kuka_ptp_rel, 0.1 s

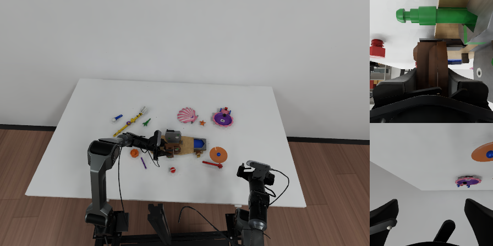R joints -16 34 -15 0 22 1, 206 -361 176, 78 -26 -58, 28 96 -5, 98. L joints -14 125 -65 -81 61 141, 350 41 66, -1 -87 -49, 100 -1 0, 38. Camera -156 -22 1053, 57 -2 -82, 1 -100 3

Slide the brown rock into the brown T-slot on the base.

R: GRIP(99.8)
L: PTP_REL {A1 -0.03, A2 -0.12, A3 0.04, A4 -0.02, A5 -0.01, A6 -0.06}
L: GRIP(0.0)
